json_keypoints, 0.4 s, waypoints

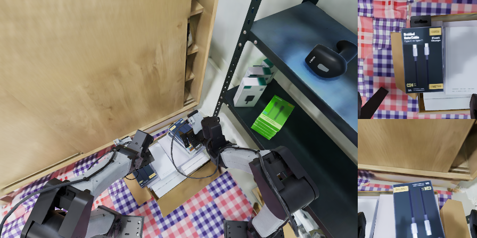R 388 -13 450, 67 48 -56, 62 -78 6, 98. L 233 209 409, 25 17 -95, 57 -82 0, 98. Camera -8 31 1226, 49 1 -87, 4 -100 2
{"right": {"points": [307.7, -70.7, 517.6, 351.7, 33.4, 446.1, 424.7, -59.3, 453.7]}, "left": {"points": [204.0, 188.3, 523.3, 266.9, 160.1, 408.6, 200.1, 257.6, 408.9]}}

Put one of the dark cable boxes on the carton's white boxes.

{"right": {"points": [339.0, -48.1, 441.5, 369.2, 63.7, 374.5, 457.2, -13.9, 389.1]}, "left": {"points": [204.7, 179.6, 496.0, 269.9, 158.3, 381.1, 193.5, 248.5, 381.9]}}
